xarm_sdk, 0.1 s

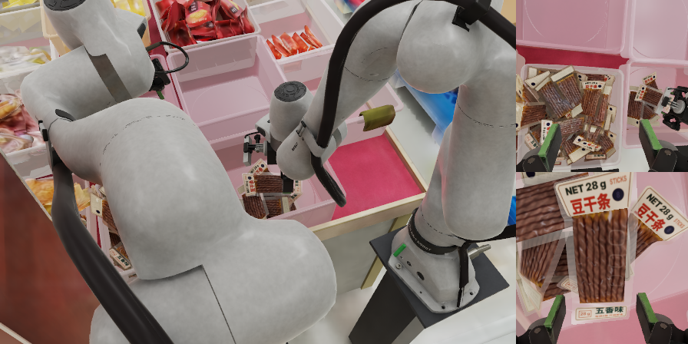R 329 -60 81, 0 -3 -100, 92 -40 1, 76. L 406 253 435, 27 -16 -95, 2 -98 17, 83. Camera -283 304 1113, 53 -24 -82, -41 -91 0
right.set_servo_cartesian([329.2, -59.9, 80.9, 179.2, 1.7, 66.2])
right.set_gripper_position(708)
left.set_servo_cartesian([405.5, 253.4, 434.8, 169.6, -15.1, 4.0])
left.set_gripper_position(778)

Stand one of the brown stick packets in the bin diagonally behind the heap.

right.set_servo_cartesian([329.1, -60.5, 66.9, 179.6, 3.0, 66.4])
right.set_gripper_position(710)
left.set_servo_cartesian([405.5, 253.4, 434.4, 169.6, -15.1, 4.0])
left.set_gripper_position(786)
